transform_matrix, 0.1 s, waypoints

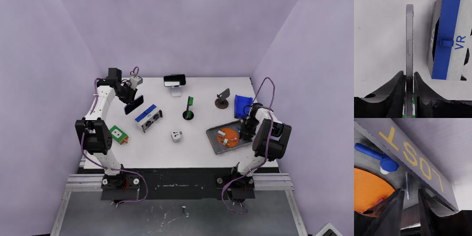R 250 -396 31, 5 -3 -100, -41 -91 1, 18. L 409 262 178, 43 -34 -84, -63 -78 -1, 10. Camera -173 11 951, 52 -1 -85, -1 -100 0
right matrix: 0.913 -0.405 0.053 0.250 -0.404 -0.914 -0.032 -0.396 0.061 0.008 -0.998 0.031; gripper: 0.018
left matrix: 0.652 -0.625 0.429 0.409 -0.527 -0.780 -0.336 0.262 0.545 -0.007 -0.838 0.178; gripper: 0.010

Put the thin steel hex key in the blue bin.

right matrix: 0.914 -0.400 0.061 0.250 -0.399 -0.916 -0.029 -0.393 0.068 0.002 -0.998 0.025
left matrix: 0.579 -0.674 0.459 0.440 -0.521 -0.738 -0.429 0.284 0.628 0.009 -0.779 0.207; gripper: 0.000
